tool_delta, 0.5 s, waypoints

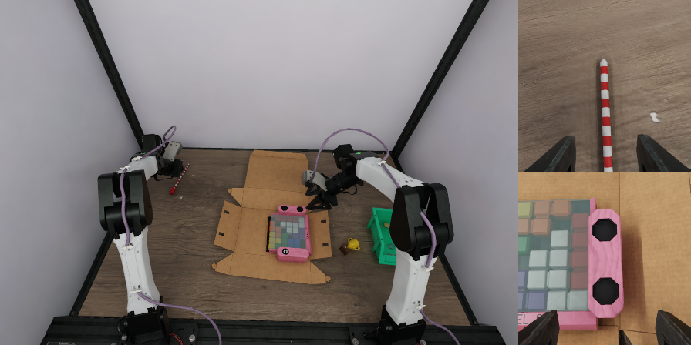R 183 703 522, -62 78 4, 8 2 100, 55. L -319 743 707, 16 75 64, 97 -1 -23, 35. Camera 804, 1 73 68, 100 -1 0

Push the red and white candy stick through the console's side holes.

R502501552501500499501 L492501539503502497495
